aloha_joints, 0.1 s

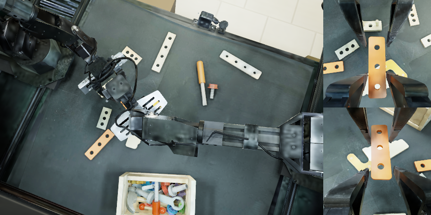R joints 13 -13 67 -108 36 139, 43 -154 97, 39 74 -55, 88 -47 0, 37. L joints 14 33 -20 -20 59 50, 75 -95 104, -21 -36 -91, -87 49 1, 30. Camera 153 18 779, -17 -7 -98, -35 94 0
[0.236, 0.579, -0.349, -0.341, 1.035, 0.866, 0.50, 0.233, -0.231, 1.170, -1.893, 0.629, 2.428, 0.62]

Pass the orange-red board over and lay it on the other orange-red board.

[0.236, 0.579, -0.349, -0.341, 1.035, 0.866, 0.24, 0.228, -0.232, 1.162, -1.889, 0.628, 2.426, 0.62]
